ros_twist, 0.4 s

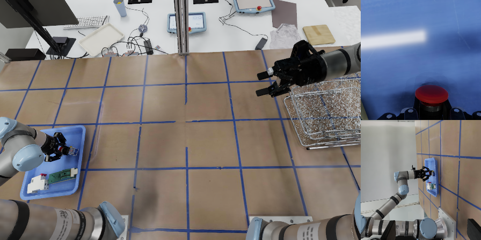R 513 -230 362, -11 95 -29, -3 -29 -96, 88. L 399 592 28, -1 0 -100, 100 -6 -1, 30. Camera 202 -14 811, 41 5 -91, 0 -100 -5

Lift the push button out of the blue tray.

right_twist: {linear: {x: 0.001, y: 0.000, z: 0.000}, angular: {x: 0.00, y: 0.00, z: 0.00}}
right_gripper: {position: 0.088}
left_twist: {linear: {x: 0.010, y: -0.055, z: 0.203}, angular: {x: -0.40, y: -0.24, z: -0.50}}
left_gripper: {position: 0.000}
